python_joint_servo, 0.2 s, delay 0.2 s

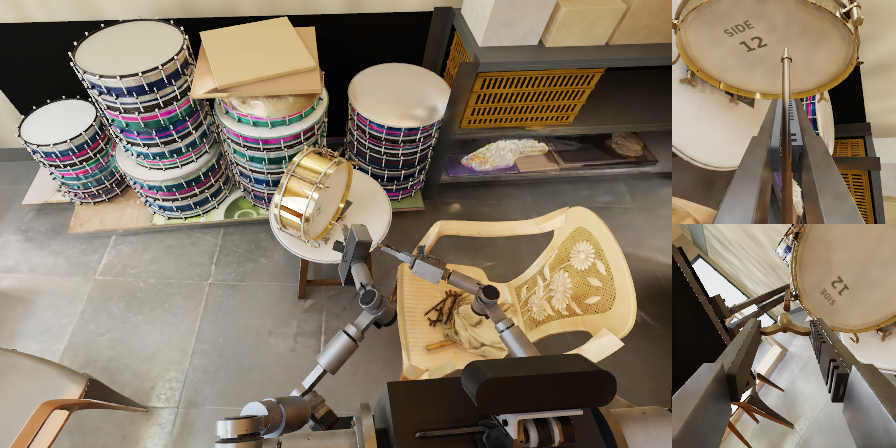R joints 125 -92 -112 -55 102 38 -45, 544 32 365, 54 84 -1, 57 -37 -73, 31. L joints -103 -109 138 -87 59 68 -131, 619 152 368, 93 11 -36, 38 -24 89, 5. Camera -46 230 1328, 58 -4 -81, -7 -100 1
right.servo_j([2.176, -1.607, -1.959, -0.964, 1.782, 0.666, -0.781])
right.gripper.move(0.031)
left.servo_j([-1.796, -1.900, 2.406, -1.520, 1.034, 1.194, -2.282])
left.gripper.move(0.005)

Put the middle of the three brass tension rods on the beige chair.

right.servo_j([2.181, -1.618, -1.959, -0.952, 1.781, 0.652, -0.788])
right.gripper.move(0.000)
left.gripper.move(0.000)
